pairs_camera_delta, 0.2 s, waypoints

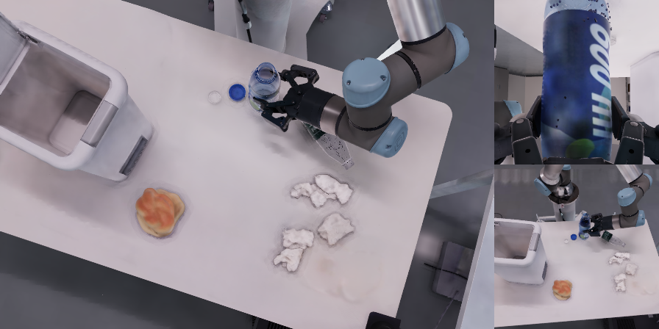R 39 -166 1038, -74 -40 54, -54 83 -13, 65. Camera 1116, 0 -15 -99

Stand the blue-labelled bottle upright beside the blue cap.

position x=+0 y=+0 z=+2 rotation rx=+0.1 ry=-0.3 rz=+0.1 grip=-40
